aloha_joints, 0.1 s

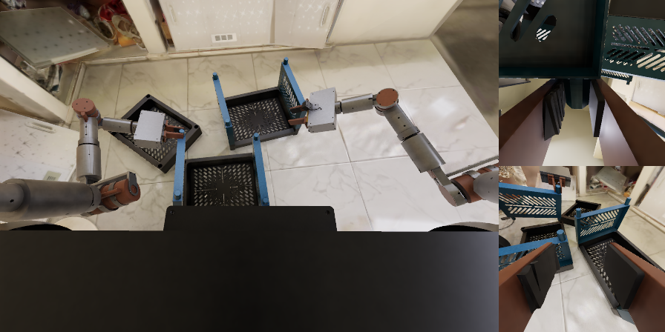R joints -76 62 77 -85 86 65 -70, 600 -159 323, 15 85 -51, 98 -17 0, 44. L joints -105 -93 60 -79 -63 104 -98, 560 270 271, 4 -95 -31, 97 11 -20, 20. Torso joints 28. Base. Head 0 68. Camera 154 -1 941, 37 1 -93, 0 -100 0
[-1.831, -1.629, 1.040, -1.372, -1.096, 1.809, -1.707, 0.28, -1.330, 1.079, 1.348, -1.491, 1.500, 1.137, -1.222, 0.61, 0.028, 0.000, 0.000, 0.000, 0.000, 1.188]

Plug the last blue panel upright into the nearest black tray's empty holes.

[-1.833, -1.626, 1.039, -1.340, -1.099, 1.796, -1.683, 0.00, -1.330, 1.079, 1.348, -1.491, 1.500, 1.137, -1.222, 0.62, 0.028, 0.000, 0.000, -0.001, 0.000, 1.186]
